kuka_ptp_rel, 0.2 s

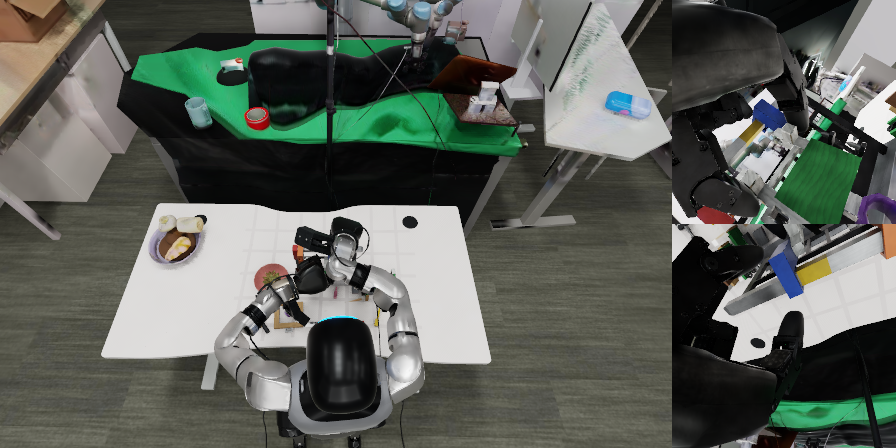R joints -81 -17 59 18 -22 84 33, 393 -13 249, 2 26 -97, 100 -8 0, 52, tips -10 56 129, -3 118 127, -44 50 62. L joints -41 42 -51 6 87 -10 29, 360 38 166, 77 -9 -64, 11 99 -1, 67, tips -18 -46 127, -20 -126 126, -52 -47 58. Camera -146 11 1138, 57 -3 -82, -7 -100 -1

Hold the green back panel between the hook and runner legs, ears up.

R: GRIP(58.4)
L: PTP_REL {A1 0.14, A2 -0.01, A3 -0.04, A4 -0.12, A5 -0.02, A6 -0.04, A7 -0.09}
L: GRIP(22.7)
